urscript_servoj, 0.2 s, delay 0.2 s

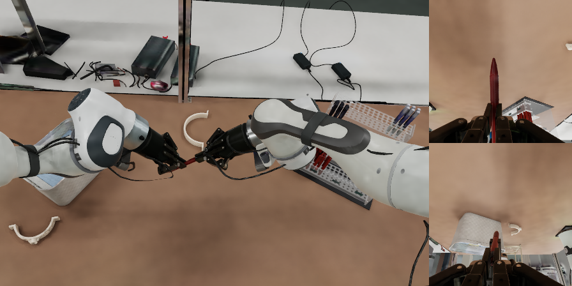R joints 10 11 25 -117 64 139 76, 492 -53 295, -2 77 -64, -100 -3 0, 8. L joints -12 20 -33 -111 -39 150 -101, 490 1 264, 2 -64 -77, 100 3 0, 9. Camera -10 -6 1097, 57 -9 -82, -3 -100 9
servoj([0.1736, 0.1931, 0.4283, -2.0453, 1.1199, 2.4200, 1.3215]) # right
rq_move(231) # right
servoj([-0.2161, 0.3460, -0.5716, -1.9400, -0.6771, 2.6136, -1.7587]) # left
rq_move(230) # left

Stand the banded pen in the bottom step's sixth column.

servoj([0.1726, 0.1842, 0.4284, -2.0535, 1.1225, 2.4180, 1.3208]) # right
rq_move(254) # right
servoj([-0.2158, 0.3444, -0.5719, -1.9412, -0.6753, 2.6156, -1.7601]) # left
rq_move(255) # left
